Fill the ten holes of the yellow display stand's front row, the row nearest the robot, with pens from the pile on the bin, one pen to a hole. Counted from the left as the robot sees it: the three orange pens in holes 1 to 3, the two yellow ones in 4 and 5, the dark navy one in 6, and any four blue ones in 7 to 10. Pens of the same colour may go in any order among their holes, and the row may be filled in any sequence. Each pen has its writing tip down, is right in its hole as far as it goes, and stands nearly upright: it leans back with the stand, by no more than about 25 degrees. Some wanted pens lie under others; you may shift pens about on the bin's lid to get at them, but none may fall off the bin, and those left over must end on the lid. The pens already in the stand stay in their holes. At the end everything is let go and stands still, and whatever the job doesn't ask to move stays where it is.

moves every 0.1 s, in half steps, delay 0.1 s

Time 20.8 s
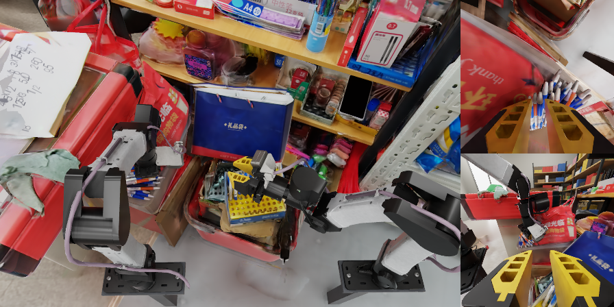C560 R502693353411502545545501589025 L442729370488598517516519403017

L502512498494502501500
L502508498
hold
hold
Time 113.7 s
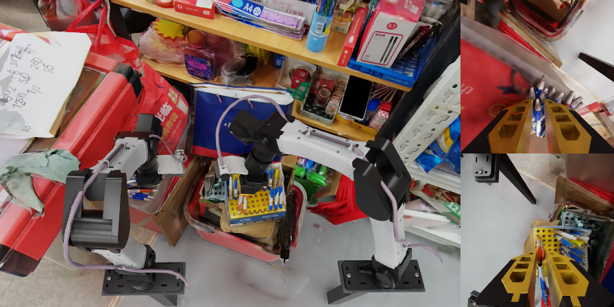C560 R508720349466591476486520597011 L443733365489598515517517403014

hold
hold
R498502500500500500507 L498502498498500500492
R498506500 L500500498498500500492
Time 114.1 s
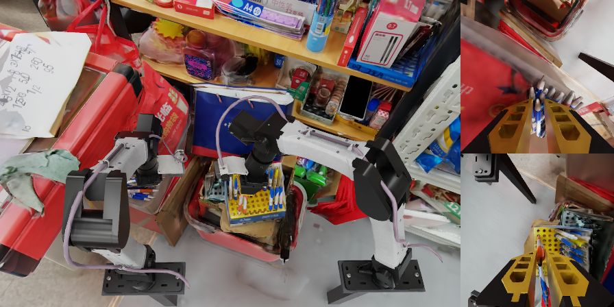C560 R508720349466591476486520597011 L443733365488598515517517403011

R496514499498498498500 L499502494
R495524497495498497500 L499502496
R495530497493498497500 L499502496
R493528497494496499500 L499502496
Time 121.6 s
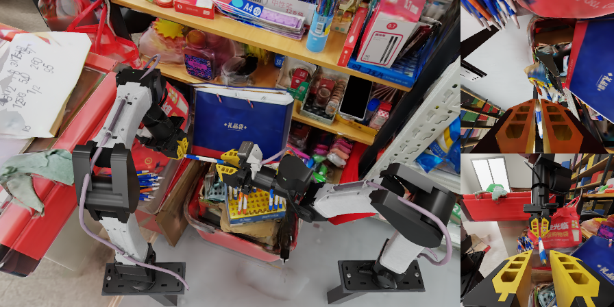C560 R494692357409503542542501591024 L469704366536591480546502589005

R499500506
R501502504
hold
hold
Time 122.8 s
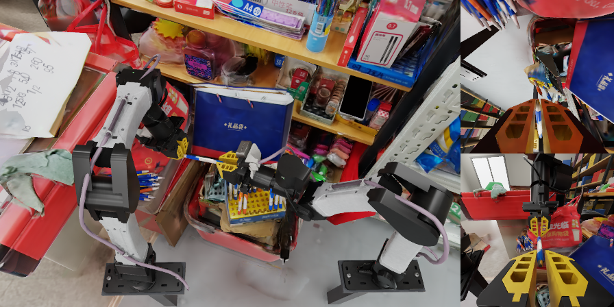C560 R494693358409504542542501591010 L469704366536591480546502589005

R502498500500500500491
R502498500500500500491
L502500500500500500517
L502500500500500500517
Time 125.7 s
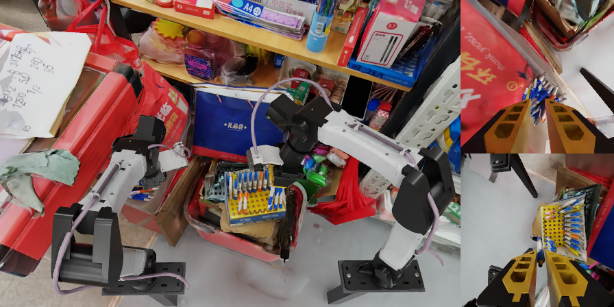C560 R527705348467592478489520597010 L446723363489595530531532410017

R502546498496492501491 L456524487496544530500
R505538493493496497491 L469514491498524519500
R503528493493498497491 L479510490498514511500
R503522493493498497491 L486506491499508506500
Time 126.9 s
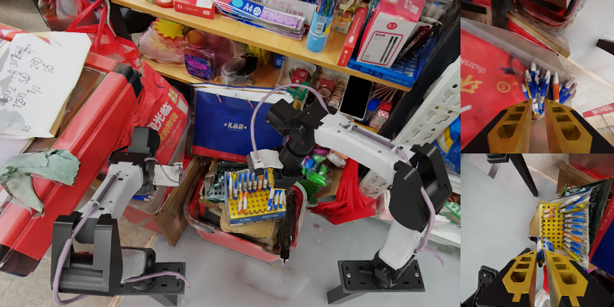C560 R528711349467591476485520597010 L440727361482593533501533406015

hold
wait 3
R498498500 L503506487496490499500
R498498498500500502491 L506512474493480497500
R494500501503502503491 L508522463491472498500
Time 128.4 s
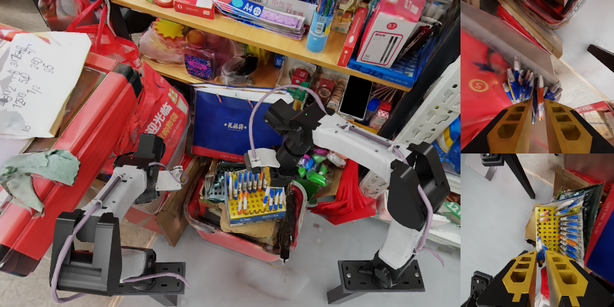C560 R526713351464591479485517597010 L439731355477594526517530406015

R499506506505500497491 L505508497
R499504504 L504506499
R499504504
R498504502
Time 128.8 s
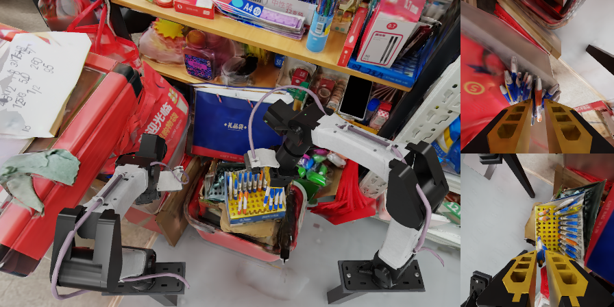C560 R526714352465591479485517598010 L440732355477594524518529406015

hold
hold
hold
hold
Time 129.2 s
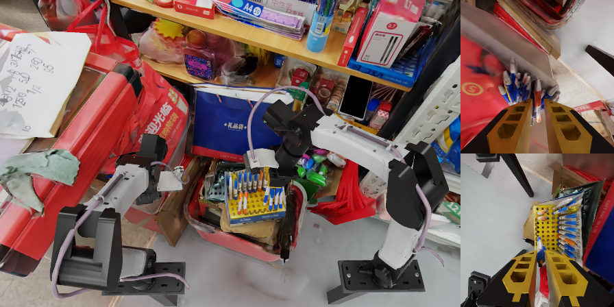C560 R526714352466592481486515598010 L440732355477594524518528406015

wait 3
L501500504501502496500
L504500507503504493500
L506500509503504493500
R500500500 L506502509502506491500
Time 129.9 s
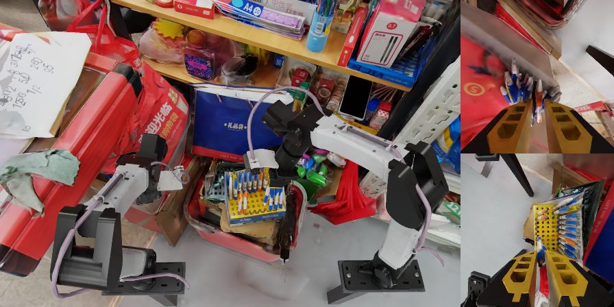C560 R526714352466592481486515598010 L440732355477594525518529406015

R500512500496500499491 L503506505498504492500
R502522498493500495491 L502510502497504495500
R502532498490500494491 L503514497493504495500
R502536498490500494491 L502514498493502495500
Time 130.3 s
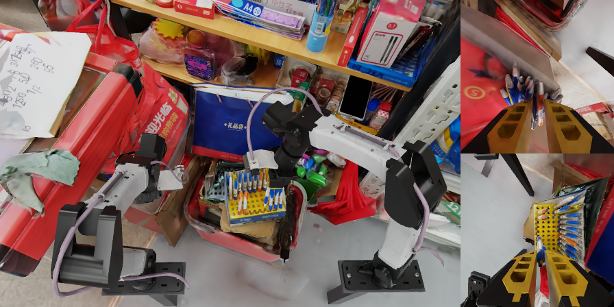C560 R526716352467592479486517598010 L440733356479595524518528406015

R502524498493500495491 L502510498495502497500
R500514498 L502504500
R500506500
hold
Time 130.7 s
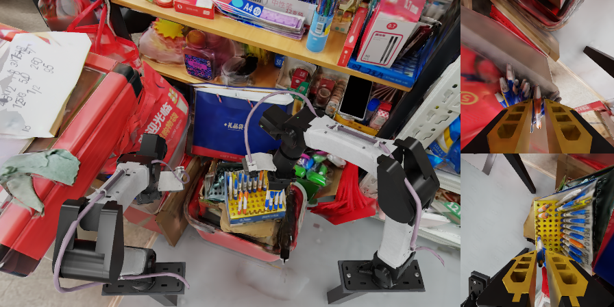C560 R526720352470592477486520597010 L440735355479595522517526405015

hold
R500504500
hold
hold
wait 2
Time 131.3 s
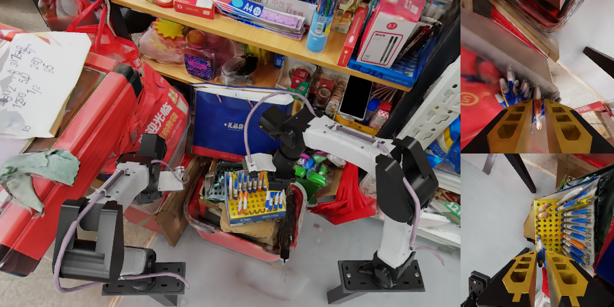C560 R526720352470592476486521597010 L441735355480595522517526405015

hold
hold
hold
R498502500498500500507 L498500500500500500492
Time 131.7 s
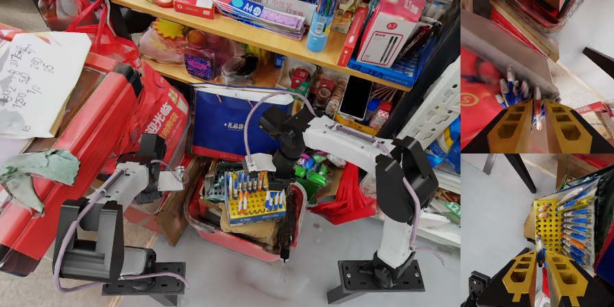C560 R526720351470592476486521597010 L441735355481596522517525405015

R498506500 L498500500500500500492
R496514501496498501500
R494520501
R494524501494498499500
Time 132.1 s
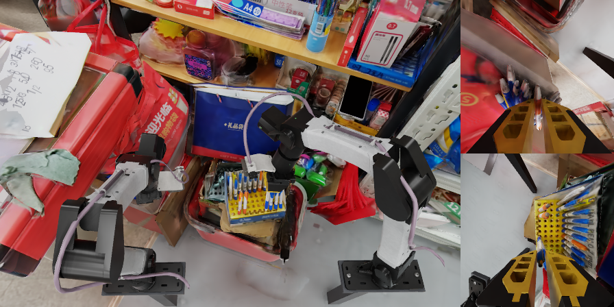C560 R526722351470592474486522597010 L441735356481596522517525405008

R494526499494498499500
R496520501 L500492502504500499500
R494512501 L501486504508500498500
R496504501 L502474510514500497500
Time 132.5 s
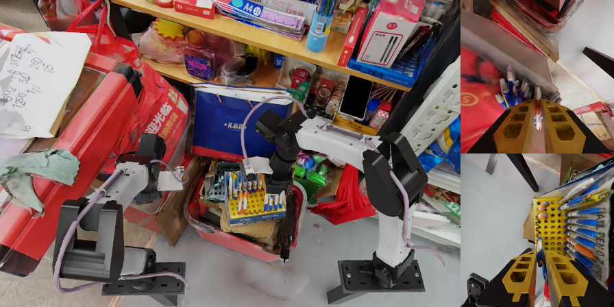C560 R525726351472591471487526596011 L441735356481596522517526405008

R496502501 L503464512518500498500
L502468510516500498500
L502472508514500499500
R496502501500498502514 L501484504508500498500
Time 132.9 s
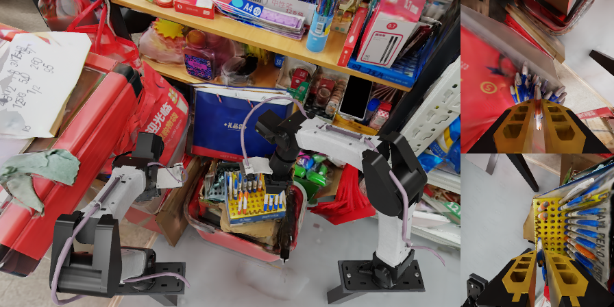C560 R525727351472591471487526596011 L441730358482594530517533407008

R496502501500498502514 L500490502
R500502500498498502508 L500496500
R500500500 L500496500
L500496500
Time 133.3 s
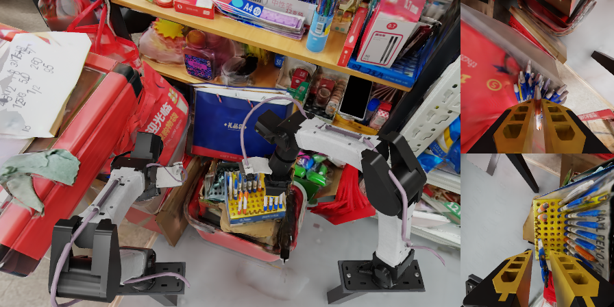C560 R525727351471591471486526595023 L441729358483593532517535408008

L500496500
hold
hold
hold
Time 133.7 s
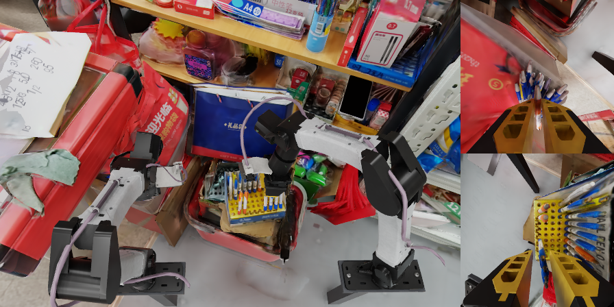C560 R524727351470591470485526595023 L441728358483593533517536408008

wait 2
R500490500502500502500
R498480502505500503500
R497464505510500506500 L506498499
R495448507515500511500 L510494498
R489440507518506516500 L522484497
R485436507523512521500 L532476497
R478436501525526531500 L542462505503488495500
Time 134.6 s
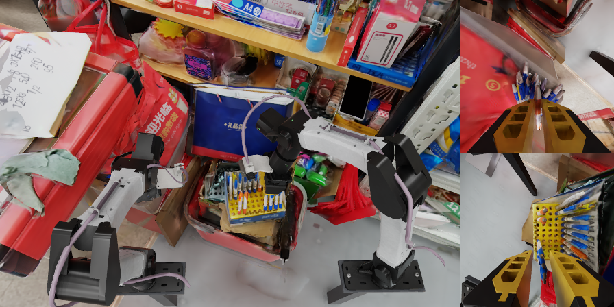C560 R523723352466591476484520597023 L443728356483594531516533407008

R470436494527536539500 L546452514506478490500
R464428486523544548500 L553446519505448476500
R461422480521548555500 L557446518500422463500
R463426480514550560500 L558454520493390450500
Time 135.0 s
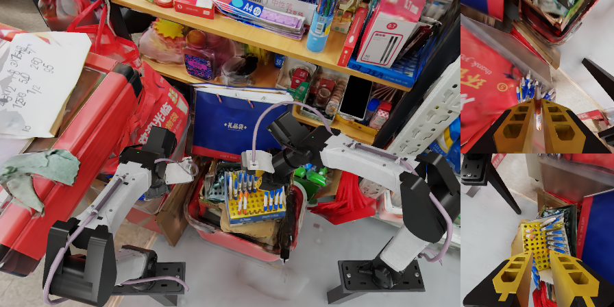C560 R517714355441581502497496600023 L450721356486595528528531409008

R467430481508550562500 L560460521487368441500
R472438486502548563500 L560464521478354439500
R473442490500546564500 L562466519472348441500
R474444492498542566500 L560466519465342446500
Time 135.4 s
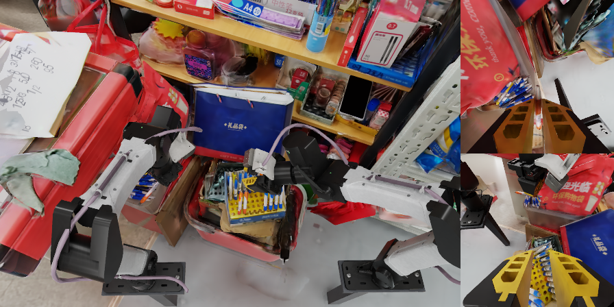C560 R509702353416549525520486597023 L458714358497599515580511441008

R474446496497540568500 L560466519458340452500
R482456500493534561500 L560464521450340460500
R487480507489528550500 L560464519443340464500
R496500509486522530500 L558466520437346473500
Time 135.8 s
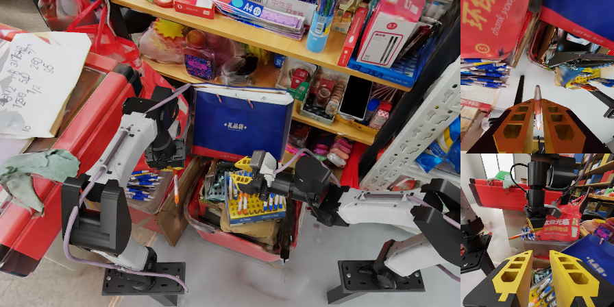C560 R503690351408509538537491592023 L465709360514599498598486513008

R500502510486518518500 L555468518432352478500
R504500509490514510500 L549474518439378485500
R504494507494510508500 L540480516447400491500
R505498505493508506500 L527488512464432496500
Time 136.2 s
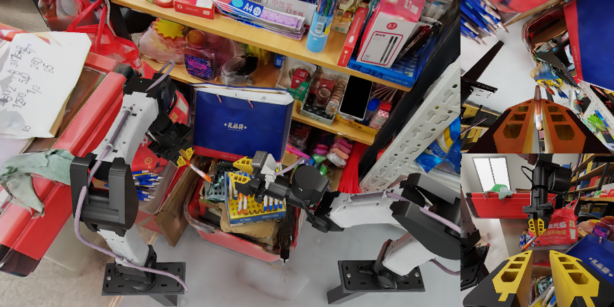C560 R502691351410502543543498590023 L472704362531594483566491574008

R505498503495506503500 L519494510475456497500
R504498501495506503500 L510498506484474500500
R502498502497506503500 L506502507490484500500
R502496502497506503500 L504504507492490502500
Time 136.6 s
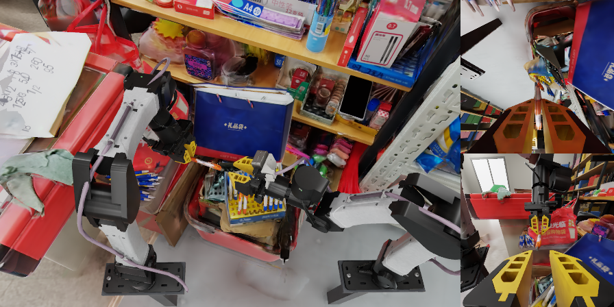C560 R502691352410502544544499590023 L474702362536591481549499587008

R502496502 L503504505492492502500
R502496502 L503504503494496501500
R502494500
R500494500
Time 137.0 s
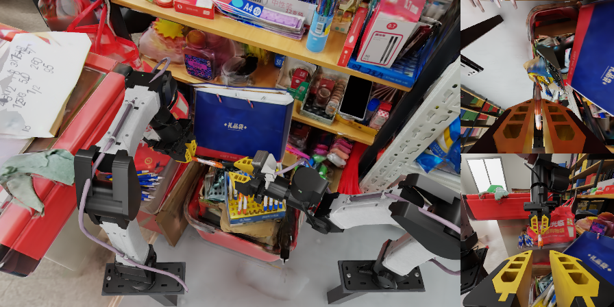C560 R502691352411503546546501589023 L475703363537591479546502589008

R500494498
R500494498
R500494498
R500494498
R500494500
R500496500
R491498504
R482502510
R465510518502498502500
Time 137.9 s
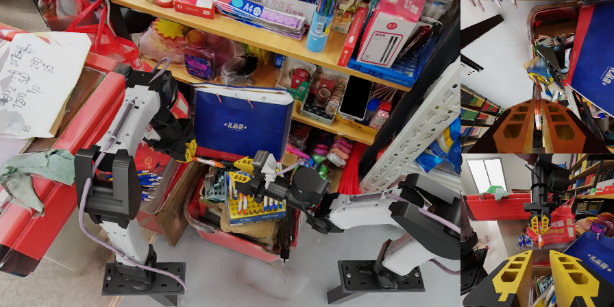C560 R502691352411502546546501589023 L475703363537591479545502589008

R449518528
R446518526
R454512523500498502500
R469504515
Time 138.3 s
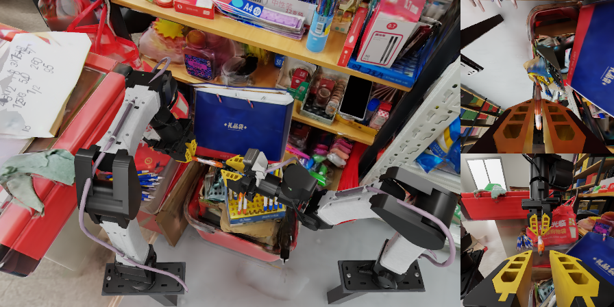C560 R497694355411502546546501589023 L475703363537591479545502589008

R478502511
R485500507
R485498507
R485498507
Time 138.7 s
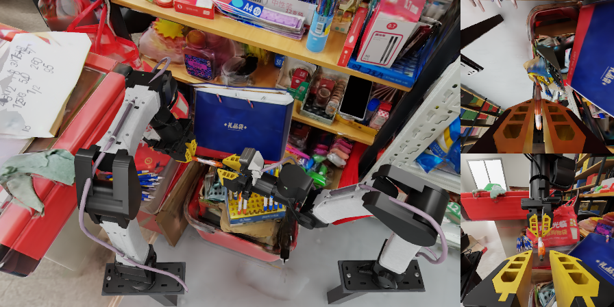C560 R495694356411501545545501589023 L475703363537591479545502589008

R485500507
R489502505
R494502501
hold
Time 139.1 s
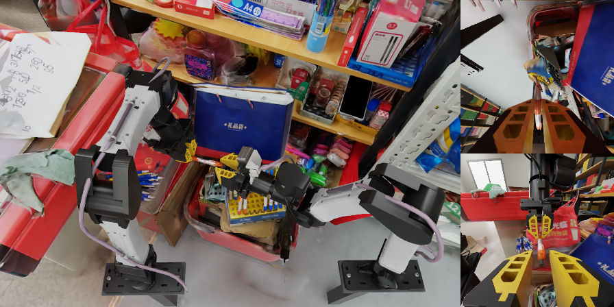C560 R494694357411501545545501589023 L475703363537591479545502589008

hold
hold
hold
hold
R500502500500500500477
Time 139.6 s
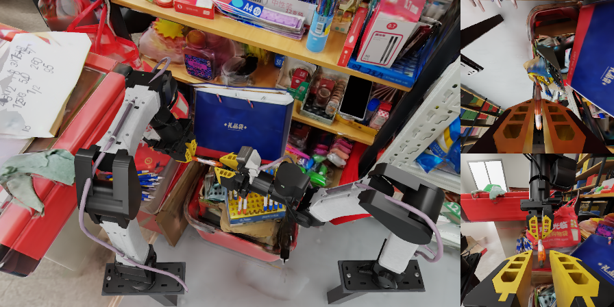C560 R493694357411500545545501589023 L475703363537591479545502589008

R500502500500500500477
R500502500500498500491
R500502500500498500491
R500502500500498500491
L500500502500498500514
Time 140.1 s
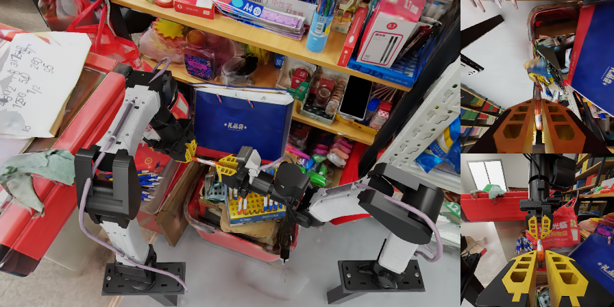C560 R493694357411500546546501589010 L474703363536591479546502589008

L500500502500498500514
L500500502500500500509
R503498503
R503498503
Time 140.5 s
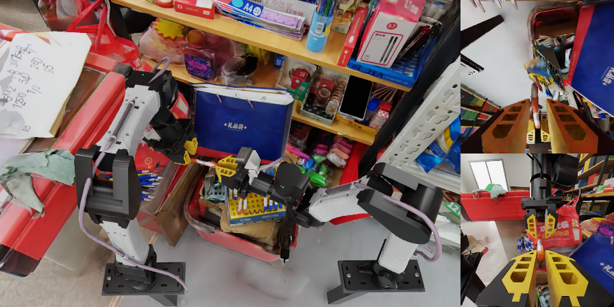C560 R493695356410500544544501590010 L475703363536591479546502589022

R503498503
R503496503
R502498502
L496494501
R502498502502502498491 L494488501502502500500
R510494492497500486491 L485488499510516500500
R518488482494496475491 L477492497516532500500
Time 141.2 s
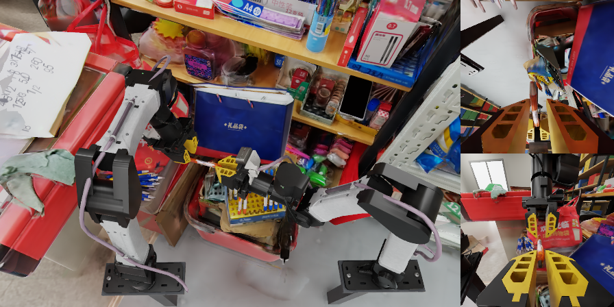C560 R493696356410503544544502590010 L475702363536591479546502589022

R532462468495490460491 L463506490531566503500
R538438459497482451491 L451518484546594506500
R534430458496472448491 L439530475556622510500
R527430463496466446491 L429534469560642513500
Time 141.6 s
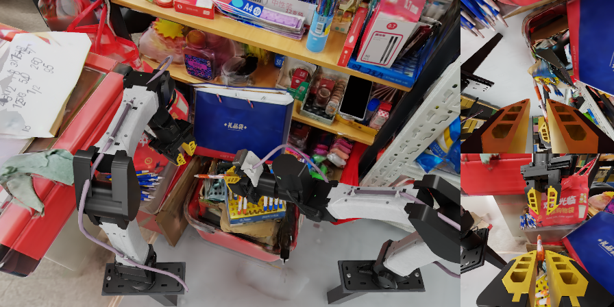C560 R499699350415539537540500592010 L471704363531593481571490570022

R520450469494458444491 L425536466557654518500
R514464470490454445491 L423538466552662523500
R504484481484448448491 L421540467543666527500
R499514486480446447491 L421540469538670532500
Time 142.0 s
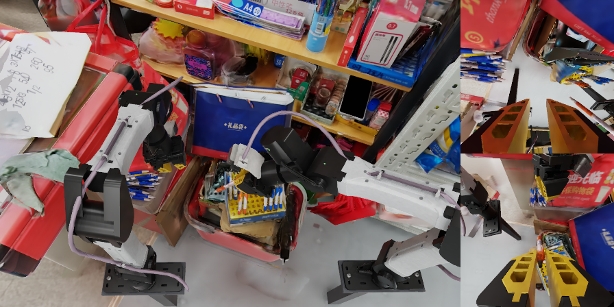C560 R505693345432572515522501598010 L463710359517598492599483501022

R497540497474444450491 L421540469531670536500
R496552499472442457491 L421540469525672539500
R493556506477448470491 L419540469516666542491
R493556506482456482491 L417542469508660545491
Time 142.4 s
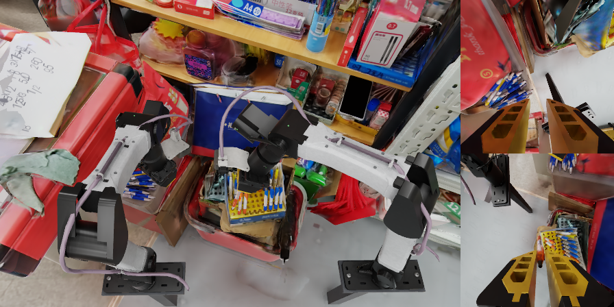C560 R506700344461591485500516599010 L454717355501600502568501427020

R497542503490470494491 L422538472503634542495
R498532502494480501491 L429534475500610537500
R502522502497488505491 L441526483498574527500
R504524499497492503491 L454522486496546519500
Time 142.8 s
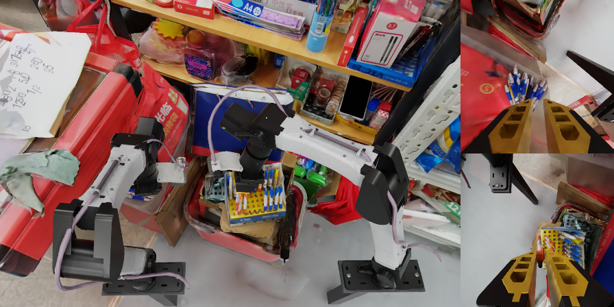C560 R505707346469592477488520597010 L444723352489599509511511401013

R507524496496494501491 L469514489499526513500
R512524489493496497491 L479508488500514508500
R510520490493496497491 L483504487499508506500
R510516490493496497491 L485502489501504506500
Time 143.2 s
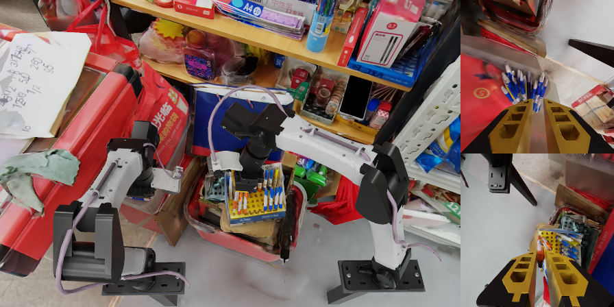C560 R504708347467592477486519597010 L441725352486599510496509400013

R510516490493496497491 L488502490501502506500
R510516490493496497491 L490502490
R508514490493498497491 L490504490
R505508493 L490502492
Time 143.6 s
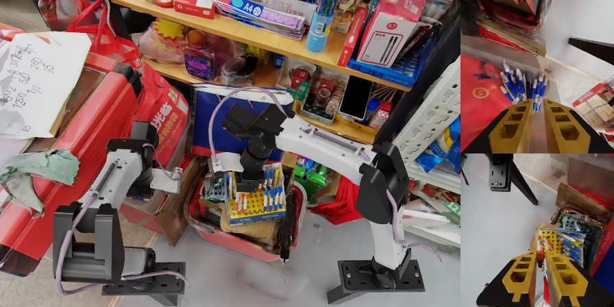C560 R505709346468592476485520597010 L440725351485598510495509401013

R503506495 L493502495
R502504498 L495500497
R502504500
hold
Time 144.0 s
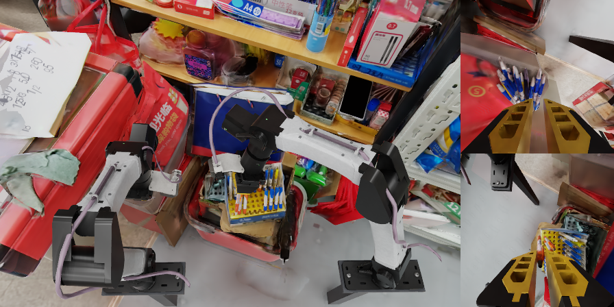C560 R505710346468591475485521596010 L439726350484598510494510401013

hold
hold
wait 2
R498498500 L508506519501504494500
R498498500 L516512535504506489500
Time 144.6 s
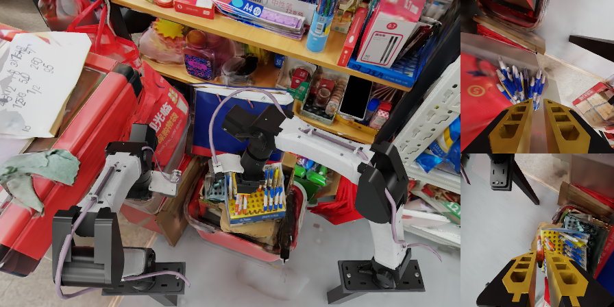C560 R505710346468591474485522596010 L439725351483598511494510401013

R496498499501500504491 L522524550502510483500
R494498499 L529530557501512479500
R496500499 L526526543500510482500
R494502501503500503491 L521516528499506486500
